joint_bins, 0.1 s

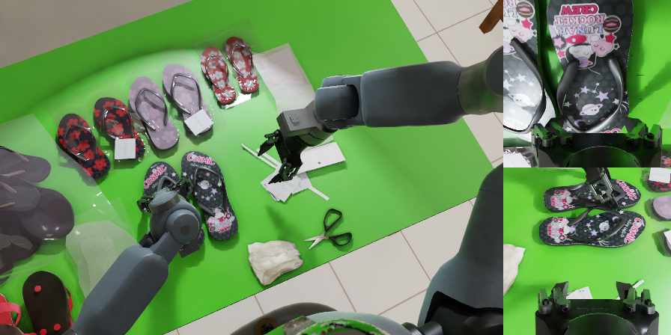R joints -123 -47 57 100 69 -6 -27, 445 -146 85, 7 46 -88, 99 -12 1, 69. L joints 16 -57 40 -101 77 -22 72, 531 85 13, 55 0 -83, -1 100 -1, 86. Camera 120 50 1199, 29 -14 -95, -44 -90 0

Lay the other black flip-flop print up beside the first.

127 125 126 119 115 143 114 169 128 128 128 128 128 128 128 110
